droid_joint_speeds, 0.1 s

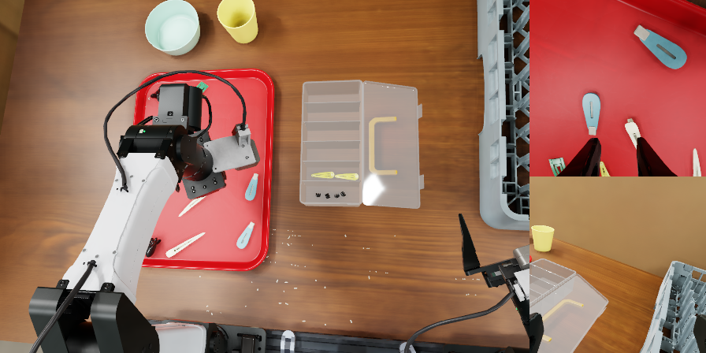R joints -2 2 2 0 -21 -13, 237 -194 206, 94 34 -2, 34 -92 22, 94. L joints 2 95 67 -56 -1 68, 309 253 98, 8 1 -100, -92 -38 -8, 25. Camera 149 3 869, 19 19 -96, 5 -98 -18

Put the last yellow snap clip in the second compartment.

[0.00, 0.00, 0.00, 0.00, 0.00, 0.00, 0.00, 0.44, 0.03, -0.04, 0.04, 0.02, 0.16, 0.71]
